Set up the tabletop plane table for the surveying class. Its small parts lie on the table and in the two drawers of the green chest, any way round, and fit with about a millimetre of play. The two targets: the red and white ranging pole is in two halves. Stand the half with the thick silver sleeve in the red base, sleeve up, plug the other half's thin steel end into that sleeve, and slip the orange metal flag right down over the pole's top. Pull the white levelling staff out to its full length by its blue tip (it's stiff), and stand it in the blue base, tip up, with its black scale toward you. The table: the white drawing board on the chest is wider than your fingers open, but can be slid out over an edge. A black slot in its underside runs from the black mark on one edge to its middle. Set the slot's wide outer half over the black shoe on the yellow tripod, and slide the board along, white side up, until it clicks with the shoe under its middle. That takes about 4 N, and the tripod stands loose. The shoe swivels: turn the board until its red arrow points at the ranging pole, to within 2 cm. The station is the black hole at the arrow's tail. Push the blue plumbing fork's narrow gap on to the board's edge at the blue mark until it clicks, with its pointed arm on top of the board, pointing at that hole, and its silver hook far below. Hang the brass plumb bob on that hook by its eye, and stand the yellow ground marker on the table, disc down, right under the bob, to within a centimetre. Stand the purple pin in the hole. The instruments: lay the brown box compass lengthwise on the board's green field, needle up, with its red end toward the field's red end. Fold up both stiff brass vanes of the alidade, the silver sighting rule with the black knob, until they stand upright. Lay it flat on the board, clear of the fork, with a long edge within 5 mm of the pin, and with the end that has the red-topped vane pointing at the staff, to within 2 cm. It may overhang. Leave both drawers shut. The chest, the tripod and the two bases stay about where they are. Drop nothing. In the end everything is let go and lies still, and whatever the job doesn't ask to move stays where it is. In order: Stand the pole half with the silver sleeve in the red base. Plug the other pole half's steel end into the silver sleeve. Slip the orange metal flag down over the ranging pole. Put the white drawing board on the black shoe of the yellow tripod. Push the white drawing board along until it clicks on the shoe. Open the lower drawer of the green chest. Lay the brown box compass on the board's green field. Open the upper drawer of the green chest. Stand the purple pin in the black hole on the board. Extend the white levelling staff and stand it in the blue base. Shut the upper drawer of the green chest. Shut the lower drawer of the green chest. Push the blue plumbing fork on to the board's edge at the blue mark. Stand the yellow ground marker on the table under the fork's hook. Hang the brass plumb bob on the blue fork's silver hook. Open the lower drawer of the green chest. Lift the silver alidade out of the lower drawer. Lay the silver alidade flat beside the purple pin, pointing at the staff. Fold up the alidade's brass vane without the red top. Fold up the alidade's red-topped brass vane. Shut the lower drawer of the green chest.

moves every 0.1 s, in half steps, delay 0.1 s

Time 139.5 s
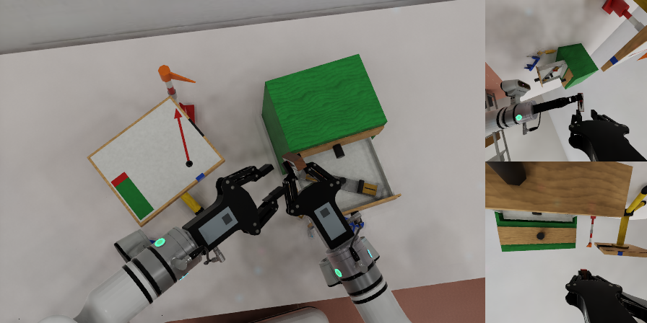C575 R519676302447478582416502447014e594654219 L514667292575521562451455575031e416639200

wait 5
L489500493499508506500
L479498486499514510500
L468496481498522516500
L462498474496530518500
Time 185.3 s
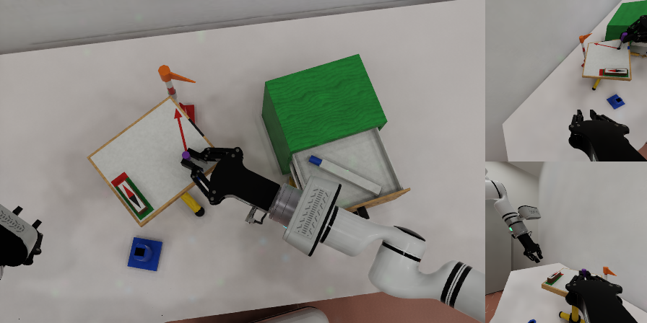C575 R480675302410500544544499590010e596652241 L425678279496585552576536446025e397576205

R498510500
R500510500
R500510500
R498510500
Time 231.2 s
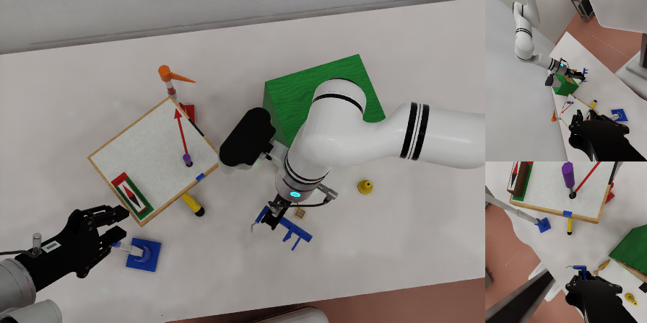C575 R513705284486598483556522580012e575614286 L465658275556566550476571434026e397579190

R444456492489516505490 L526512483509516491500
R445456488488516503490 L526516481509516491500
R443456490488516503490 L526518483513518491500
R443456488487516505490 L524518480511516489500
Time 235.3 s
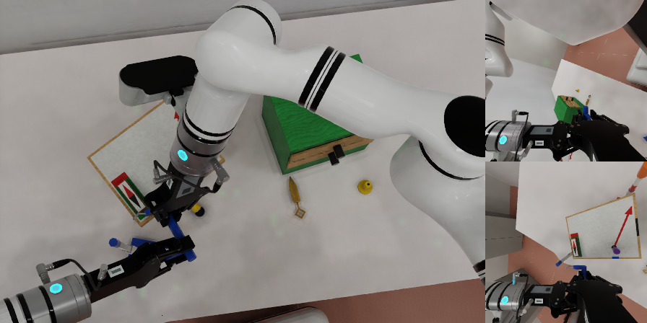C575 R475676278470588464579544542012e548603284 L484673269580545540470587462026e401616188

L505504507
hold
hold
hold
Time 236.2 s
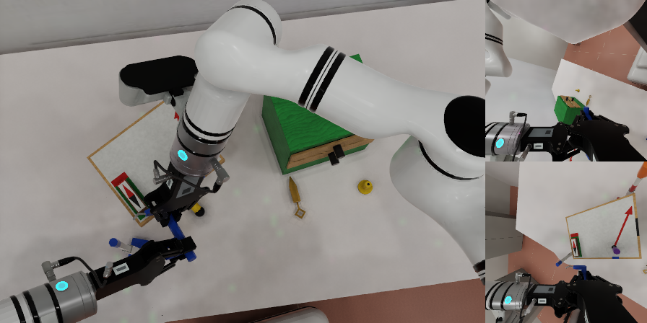C575 R475676278470588464579544542012e548603284 L485673269580545540470588462012e401617189

L498500500500500500490
L498500502500500500490
hold
hold
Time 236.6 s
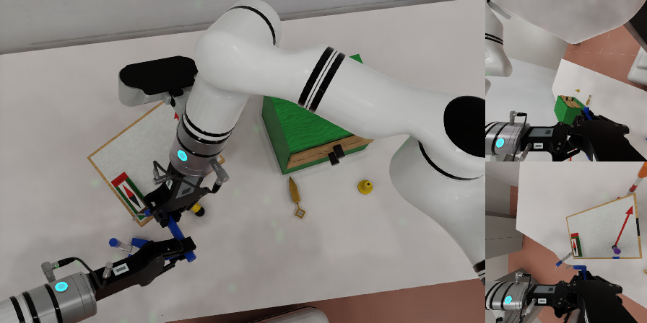C575 R475676278470588464579545542012e548603284 L485673269580545540470588462012e401617189

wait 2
R500500500500502500515
R500500500500502500515
R500502500500500500512
L504498496
L504498496
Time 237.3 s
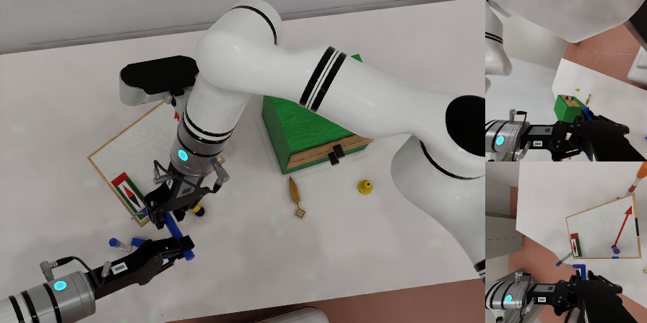C575 R475676279470588464579545541025e548603284 L485674270580545541470587462012e401617189

L502498498
L502500498
R504490502
R507480507
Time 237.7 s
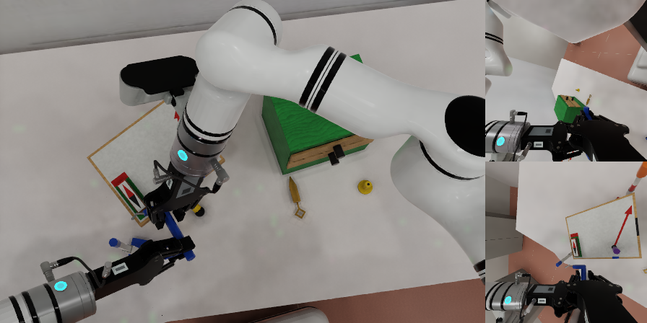C575 R475675278470588464580544541025e548602284 L485673269580545540470588462012e401617189

R512466515
R512456519
R514466516503498508500
R515480508509494515500
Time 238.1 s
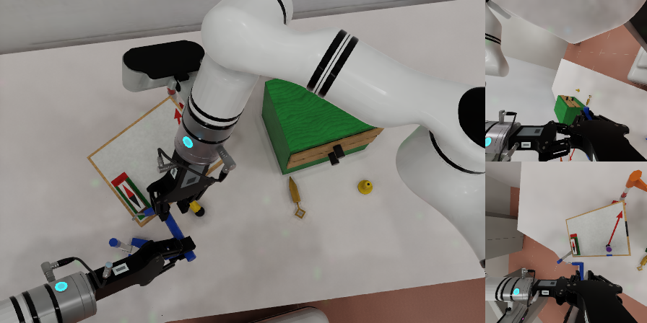C575 R477668281468588464578546543025e553600285 L485673269580545540470588462012e401617189

R522496502514490522500
R522504502517486528500
R524510500519486530500 L496494500492500497490
R524512500521490530500 L490488499483500494490
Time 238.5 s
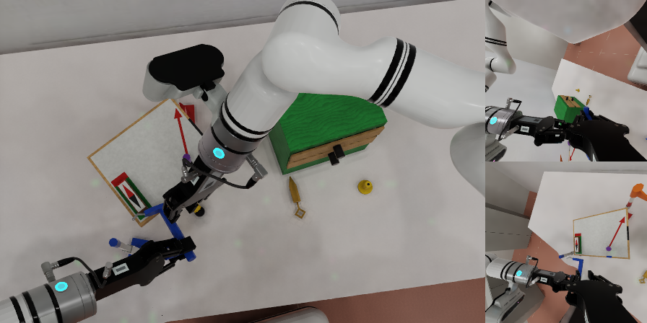C575 R481669280456585470564553556025e568605288 L485673269580545539471587460012e401616190

R522510498521490528500 L486484499475500493490
R524510498521488528500 L486480501469500491490
R522510498523490529500 L490480501467502491490
R524512498523492527500 L496482504467502493490
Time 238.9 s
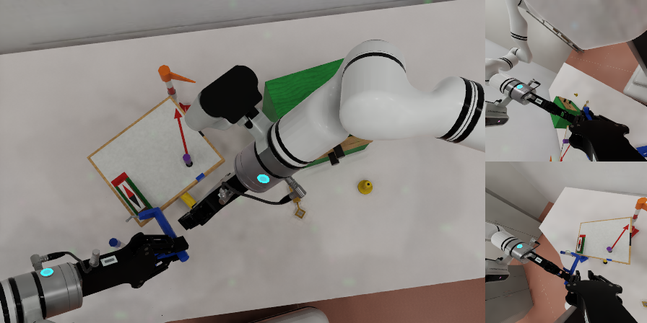C575 R485671279441578479546554570025e586613284 L483670269583547529477577441012e399611197

R522512496526490525500 L501484506467500493490
R522512498526492525500e573530457 L505486511467500493490
R522512496526492523500e571528451 L509488511466502495490
R526512499528494523500 L515486514468502495490
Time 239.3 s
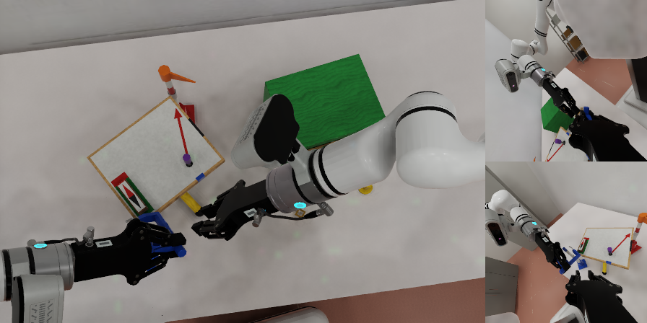C575 R489673277429569488530545584025e600621276 L483668270585549517481560422012e398608208

R524512496528496523500 L519488512468500497490
R525516495526496521500 L523490512466500497490
R525514495528496521500 L527490515466502497490
R523512494528498521500 L529492515466502497490
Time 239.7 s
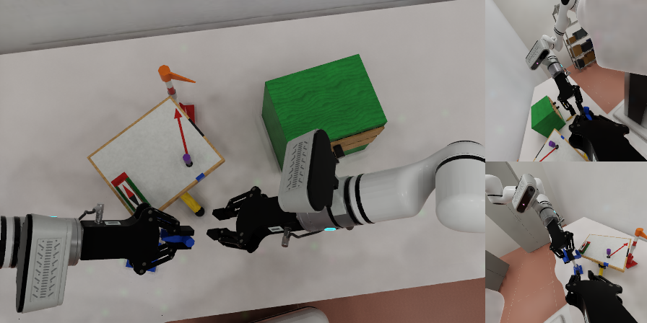C575 R493674277418558498518528594025e611627263 L487667272586550505483537409012e401606221

R519512492522500516500e537514437 L533492513466500499490
R515510495517500512500e527508453 L535494512466500500490e535490568
R510504501509500507500 L537494512468502501490
R506502501 L535492514470502501490
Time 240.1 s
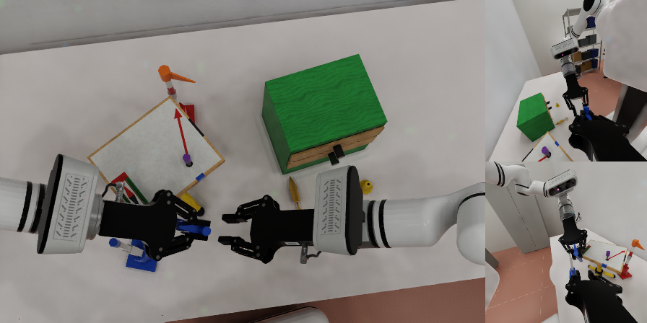C575 R496676275413549504514516598025e617630253 L492667275586551493485512402012e408605233

L525492507480502500490
L524496504484502500490
L520498504482500502490
L522496504484500500490
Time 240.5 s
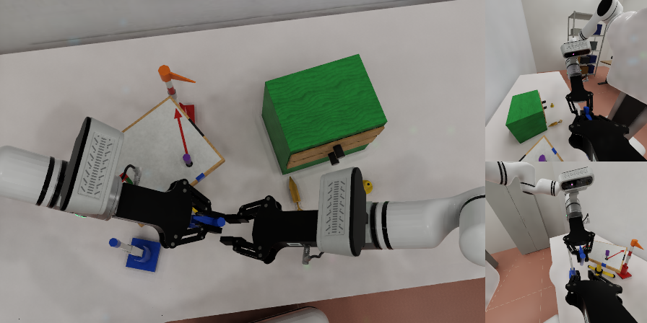C575 R496676275413549505515517597025e618631252 L497667276585550485485497401012e414605241

L520496502486500501490
L512498499492502499490
L512496501492502499490
L514498501488500503490
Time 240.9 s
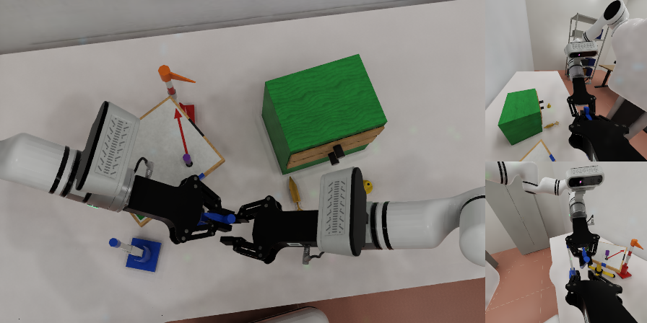C575 R496676275413549505515517597025e618631252 L499667276585550481485489402012e418606245

L518496502486500501490
L512496501492500499490
L506498499
L502496500
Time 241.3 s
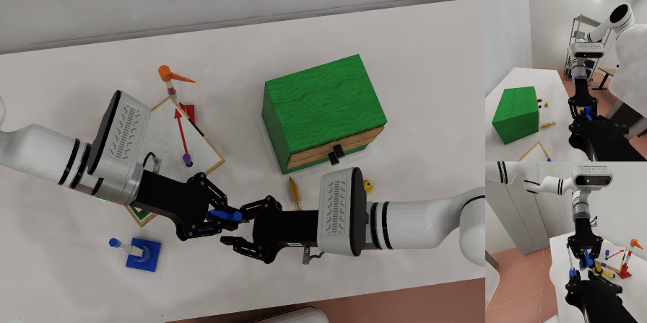C575 R496676275413549505515517597025e618631252 L501667277584549478485482403012e421606248

hold
hold
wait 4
R490506503
R479512504498498502500
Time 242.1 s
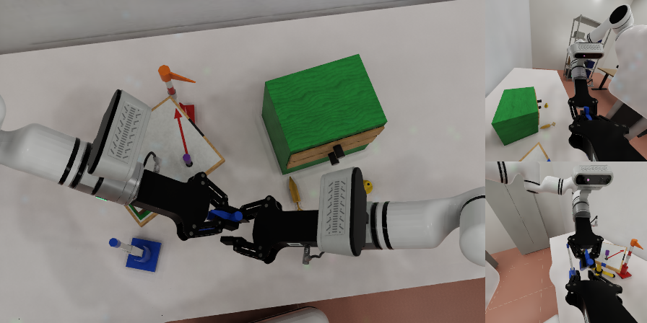C575 R495676276413549505515517597025e617631252 L501666277585549478485482403012e422606248

R472516499
R472514497498496502500
R476510498
R486506499
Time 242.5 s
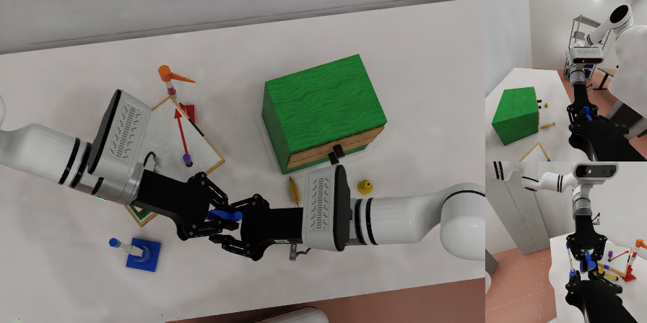C575 R491679276412548503513518598025e613634254 L501666277585549478485482403012e422606248

R488506497
R488508499
R486508499
R490506497
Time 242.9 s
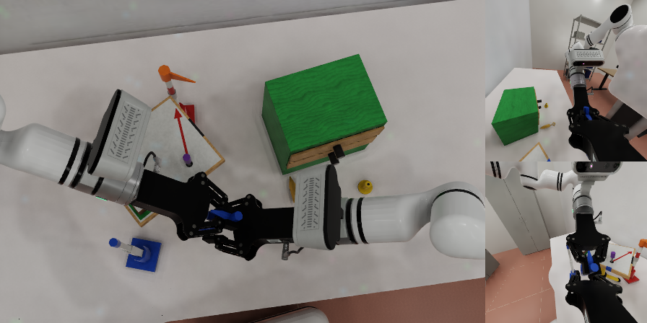C575 R489680276412548503513518598025e611635255 L501666277585549478485482403012e422606248

R488506497
R486508499
R490506499
R496502498
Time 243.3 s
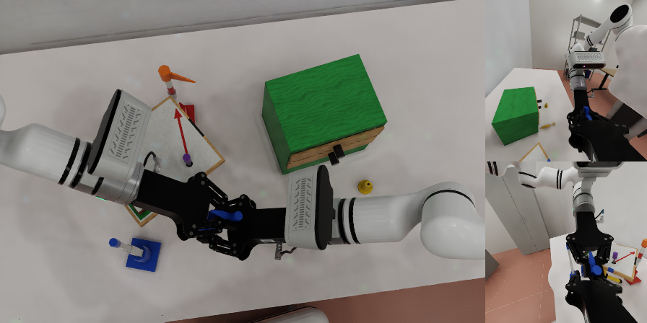C575 R487681276412548503513518598025e610636256 L501666277585549478485482403012e422606248

hold
hold
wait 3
R500500498498500500474
R500500498498500500474
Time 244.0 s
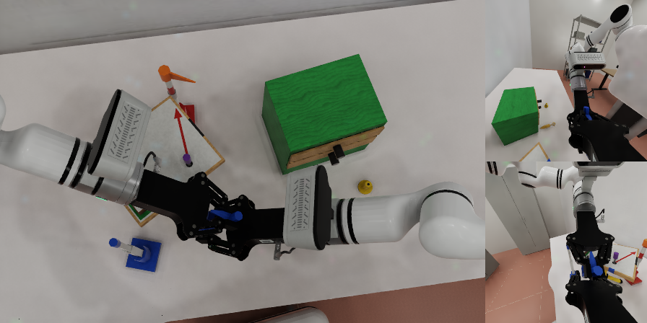C575 R487681276412548502513518598014e609636256 L501666277585549478485482403012e422606248

R500502498500500500486
R500502498500500500489
R500502500500500500489
R500500500500500500489
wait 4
L500500500500500500516
L500500500500500500516
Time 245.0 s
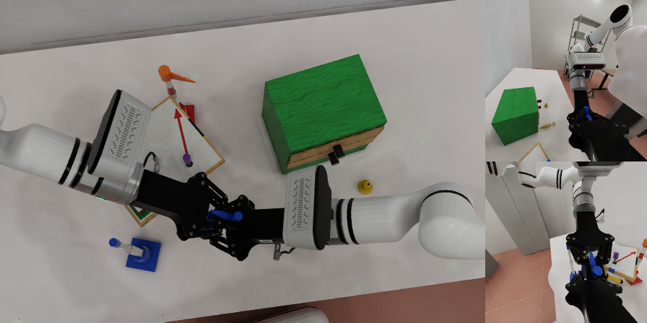C575 R487681276412548502513518598012e609636256 L501666277585549478485482403013e422606248

L500502500500500500513
hold
hold
hold
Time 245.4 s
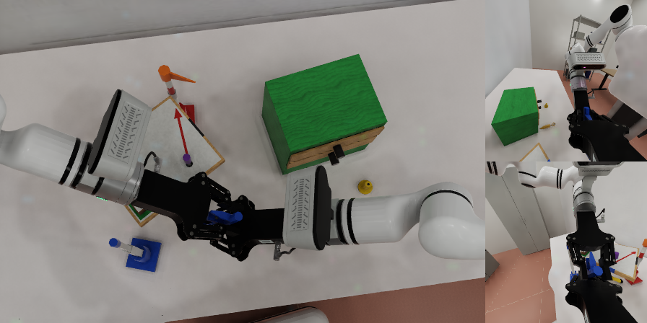C575 R487681276412548502513518598012e609636256 L501666277585549478485482403026e422606248

hold
L506490501
L512480501
L520466504
L524460504
R498506504499506494490 L500458504498492500500
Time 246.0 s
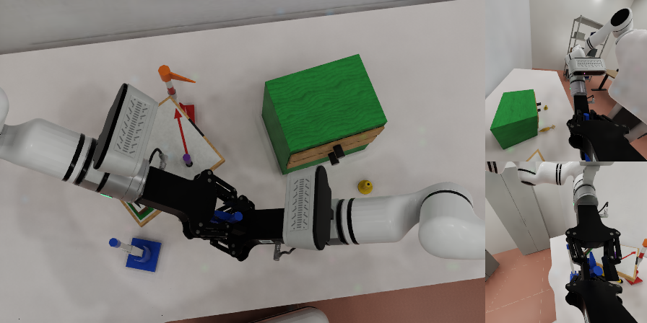C575 R487681276412548502513518598012e609637256 L505661277585549478485482403026e419603247

R495510510495510487490 L474458503496484502500
R493506509500510484490 L445464506494476503500
R495504512500514482490 L433468505494472503500
R495502506502512484490 L439478506494474503500
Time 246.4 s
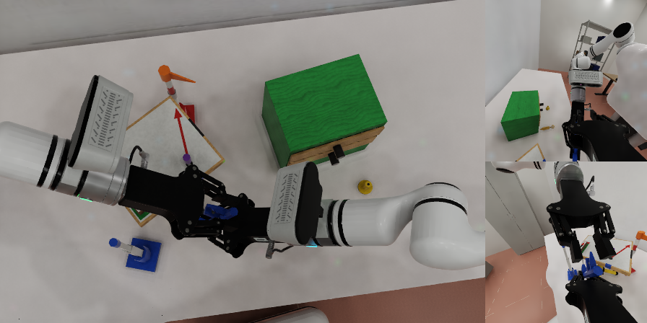C575 R486684278419558509526521594012e605639257 L497653277586549488500477403026e411597240

R498500504500514484490 L439476504492474501500
R502498502498516482490 L434472501492470501500
R500494502499512488490 L446480500494476503500
R502496502499514486490 L450484497492474501500
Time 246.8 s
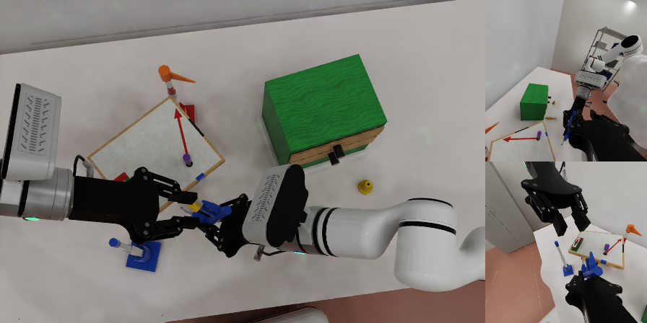C575 R487684279428567516538519590012e597643258 L485648277587550501517472406026e403591227

R510500503498522480490 L450482493488468497500
R510502503500522478490 L443488490486462497500
R510508503500522480490 L443488490488462497500e480452422
R509526507500524480490 L449494487488462497500e488454424
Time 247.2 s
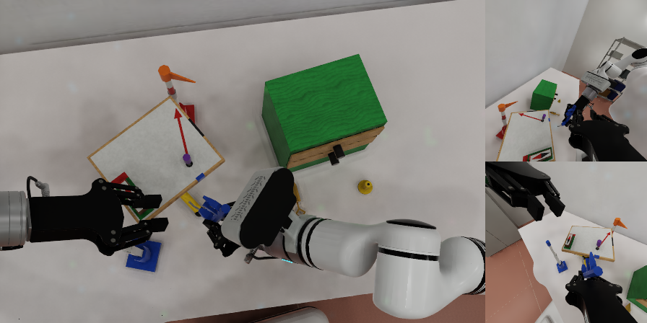C575 R491686281443578527557514581012e586646261 L476645275586548518538463415026e398584214

R509536511500524480490e441496522 L457498488488462495500
R508552517500522480490e453490523 L467506485489464493500
R509560527504520480490 L471508485489466493500
R506546519501514486490 L479506488490476495500
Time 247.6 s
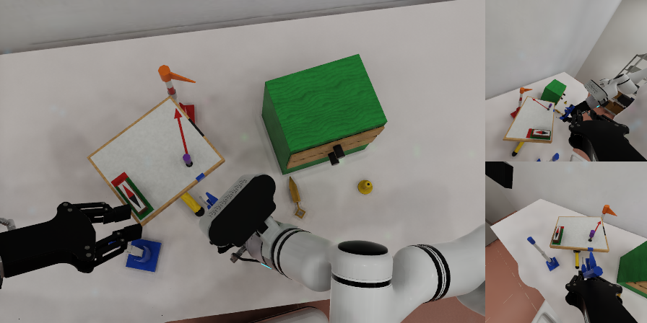C575 R493696284460585535572505570012e576646263 L470645273582545535555455430026e396579200

R503542514501510490490e480490514 L481510488491476493500
R502550520501514490490e482486520 L483510486491468489500
R504532519503508492490 L486518480489464487500
R499506508 L488524481488464485500
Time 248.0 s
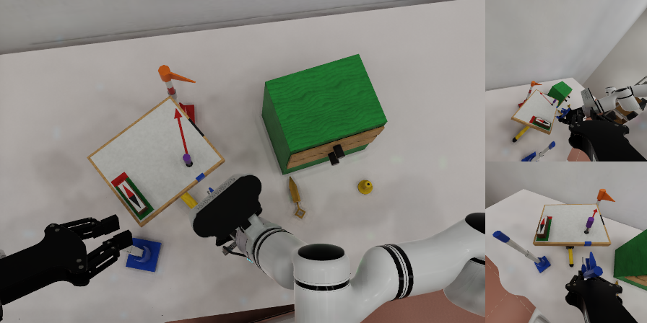C575 R494704287469587538577500564012e572645265 L467647270576542549565448444026e397578190

L490526481488464483500
Re502482522 L494524481490464483500
Re501478526 L500528484490466481500
R501500506 L503530486492466479500
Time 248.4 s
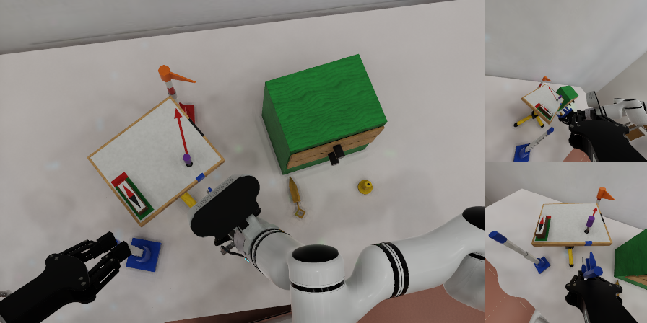C575 R493704287468587538577500564012e571644266 L466652267567538564569437464026e399583178

L507530489492466477500
L509530489493466475500
Re500482520 L509532493495466475500
Re502478522 L511532495497466474500
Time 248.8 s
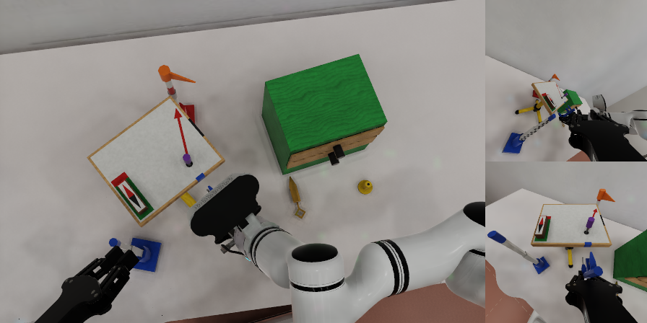C575 R493704287468587538577500564012e571642268 L467659265555531577565426483026e405596166

R500498504 L512532499499468472500
L512536503499468474500e557578458
L513534507501470474500e562574466
L511532509501468470500
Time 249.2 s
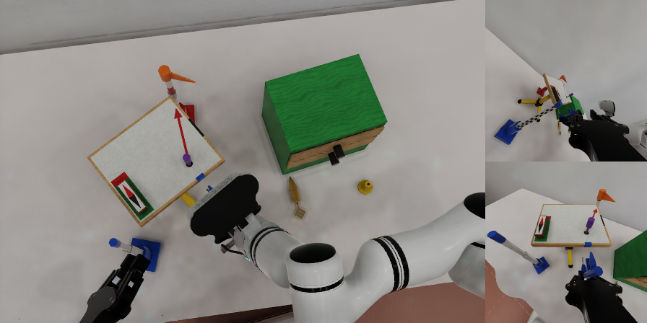C575 R493704287468587539577500564012e571640270 L469667265542523587553415497026e416612156

Re502482518 L511532515503470470500
Re502482518 L512530521505472470500
L509532525507472471500
L509532525507472471500
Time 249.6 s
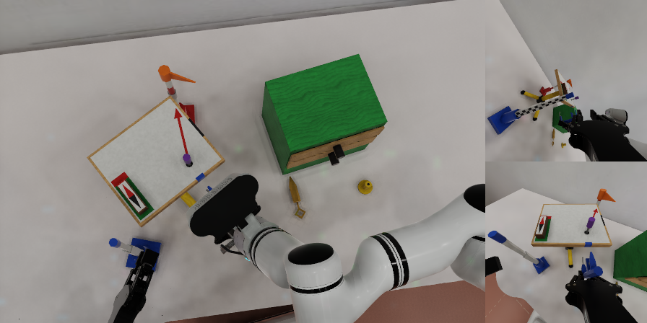C575 R493704287468587539577500564012e571639272 L471675268528515595535407504026e431626154

L507530533507472471500
L502526538509474471500
Re501486514 L503512526506484481500
Re501484514 L504506524506490484500
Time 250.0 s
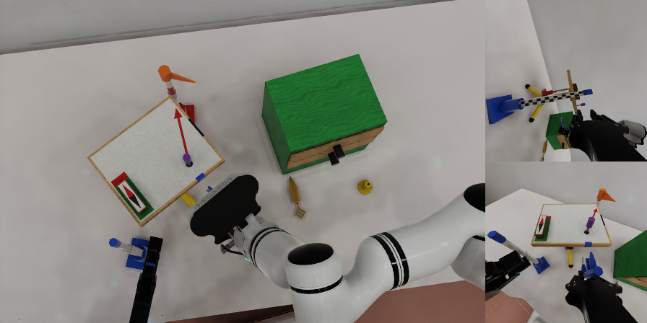C575 R493704287468587538577500564012e571638272 L472681273514507599518402505026e443638158

L500512524508488485500
L500514524505488486500
L502506522505490488500
L499504514505494492500
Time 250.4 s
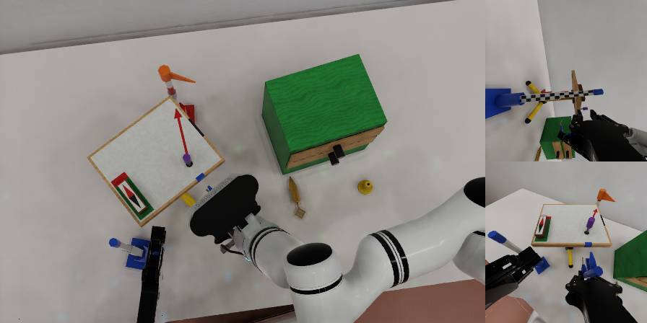C575 R493704287468587539577500564012e570637273 L472684277507503600508400502026e448643162

L499504512503494492500e502514522
L497504512503494492500
Re501488510 L501506514505494492500
Re501486512 L501506514503494492500
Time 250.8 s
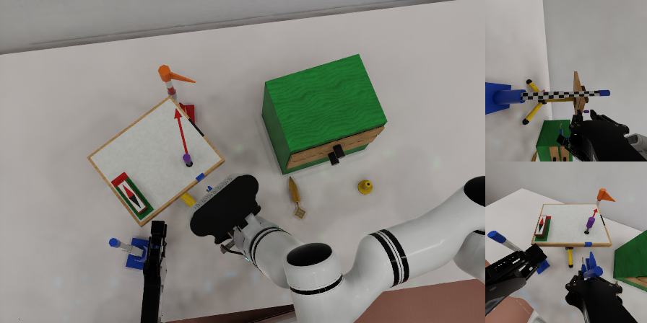C575 R493704287468587538577500564012e570636274 L471686279503501600504400501026e450645166

L501504514503494492500
L497502506502496496500
L498498502
hold
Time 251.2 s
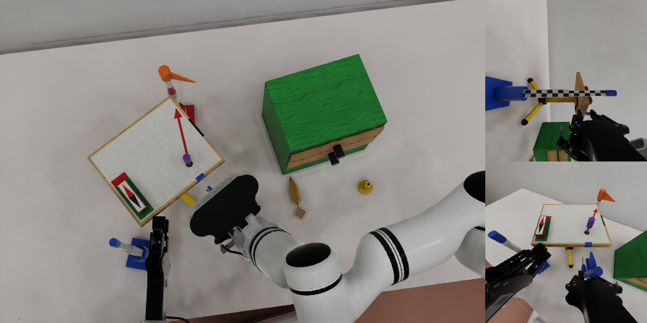C575 R493704287468587539577500564012e570635275 L472686281501500600501400500026e452647168

hold
hold
hold
hold
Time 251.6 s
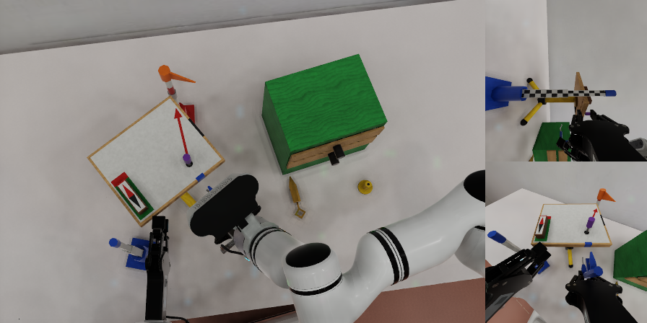C575 R493704287468587539577500564012e570635275 L471686281500499600501400499026e452647169

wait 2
R500500502 L501500506
R498500504 L503500510
R493500505 L504500517
R491498507 L504500521500502498500
R489498507500498502490 L506500521e488508521
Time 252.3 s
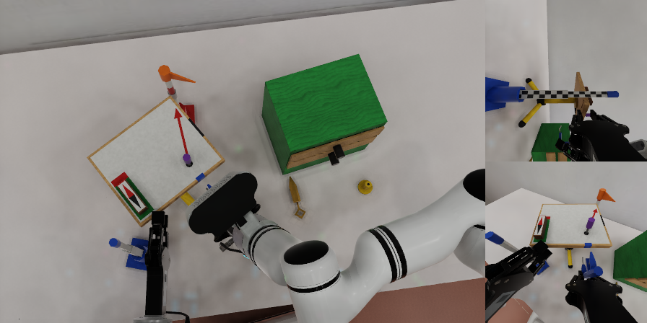C575 R493704288469587539577499564012e570635275 L471686284500499600500400499026e452648170

R489498507 L506500521
R495498506 L505498513
R496498504 L503500510
R496498504 L501500510
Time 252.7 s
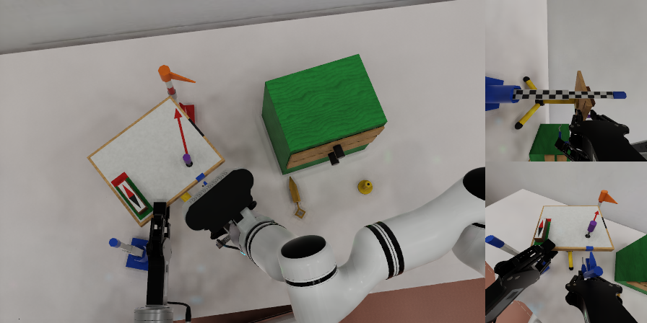C575 R492704289468587538576500564012e569634276 L472686286501499600499400499026e451649173

R496498504e497488510 L503500512
Re499488510 L503500514e488506519
L503500512e486506521
L501500510
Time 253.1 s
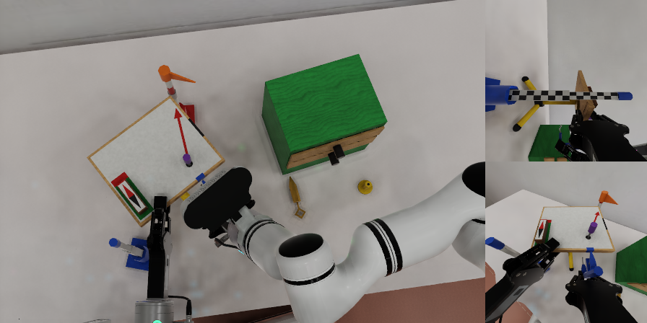C575 R491704290468586538576500564012e569633276 L472686289501499600499400499026e450650174

L502500504
hold
hold
hold
L502500500500500500474
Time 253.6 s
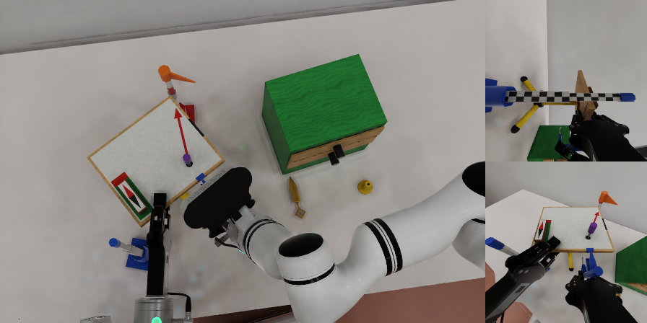C575 R491704290468586538576500564012e569633276 L472686289501499600499400499026e449650175

L502500500500500500474
L502500500500500500486
L502500500500500500489
L502500500500500500489
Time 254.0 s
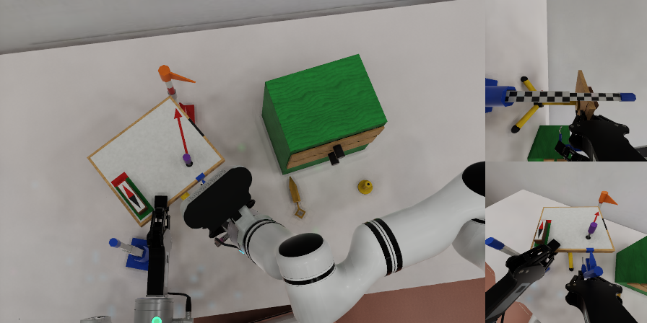C575 R491704290468587538576500564012e569633277 L472686289500500600499400500012e449650175

L502500500500500500489
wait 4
R498500504
R495502506
R493500509
R491498511
R491500511
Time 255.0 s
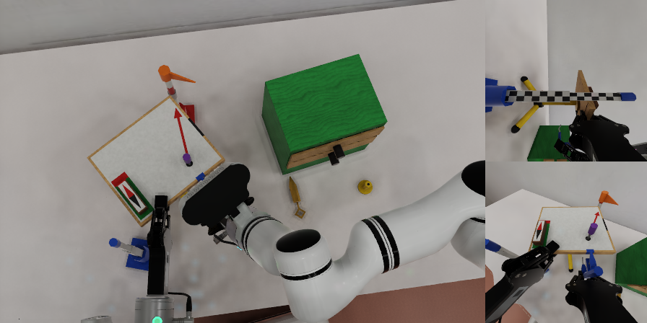C575 R490704291468587538577500564012e568632277 L472686289500500600499400500012e449650175

R491502509
R489500509
R489500509
R489500509
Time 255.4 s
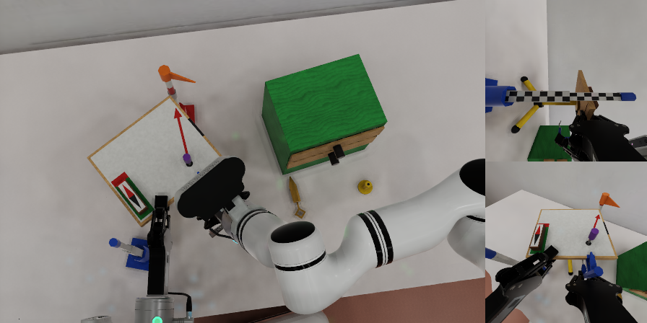C575 R488705294468586538577500564012e567631277 L472686289500500600500400500012e449650175

R489500509
R489500509e491486509
R491500507e491484509
R493500507
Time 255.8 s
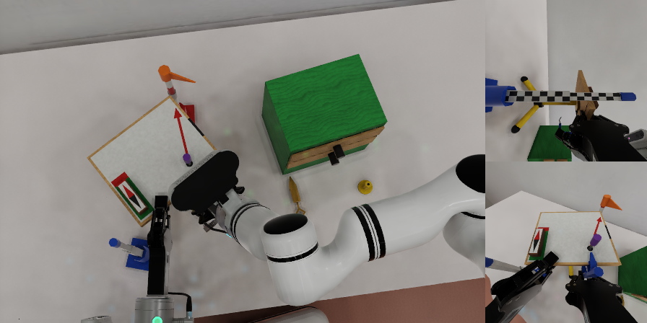C575 R486705295467587538576500564012e566630278 L472686289500500600499400500012e449650175

R495500508
R495500506
R498500504
hold
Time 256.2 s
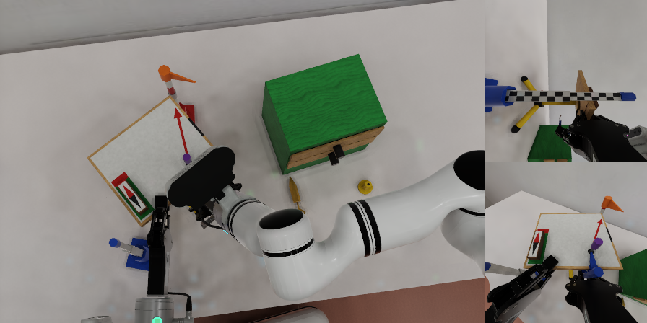C575 R486705296468587538576500565012e565629279 L472686289501500600499400500012e449650175

hold
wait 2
R500500500502500500514 L500500500500500500516
R500500500502500500513 L500500500500500500516
R500500498500500500510 L498500500500500500513
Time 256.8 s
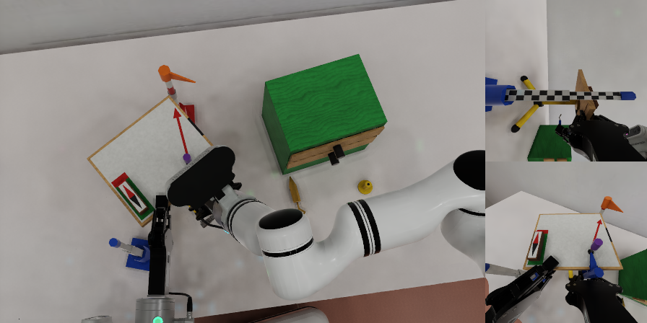C575 R486705297468586539577500564022e565629279 L473686289501499600500400499024e449650176

L494502501
L494500501
L494500499
hold
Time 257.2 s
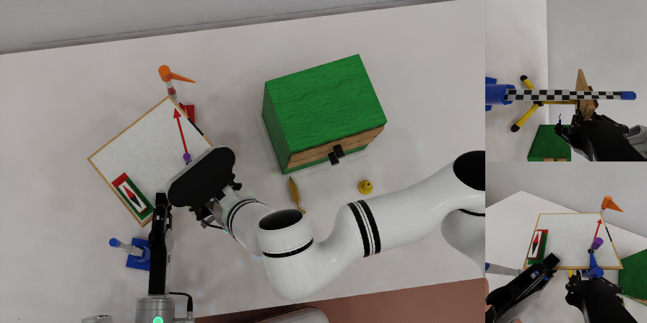C575 R486705296468586539576500564023e565629278 L472686289501499600499400499027e449650175

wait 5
R507500491 L499500490
R514500483 L500502478
R523502474 L502502464
R529500471 L499502456
